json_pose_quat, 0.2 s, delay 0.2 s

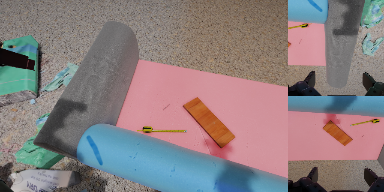R 378 -357 733, 48 2 -87, 0 100 2, 87. L 373 365 723, 47 1 -88, -2 100 0, 88. Camera 196 6 1024, 46 11 -88, 24 -97 0
{"right": {"position": [0.378, -0.357, 0.733], "rotation": [0.250, 0.000, 0.968, 0.009], "gripper": 0.087}, "left": {"position": [0.373, 0.365, 0.723], "rotation": [0.242, -0.010, 0.970, 0.005], "gripper": 0.088}}

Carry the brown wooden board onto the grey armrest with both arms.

{"right": {"position": [0.397, -0.370, 0.727], "rotation": [0.237, -0.054, 0.970, 0.005]}}
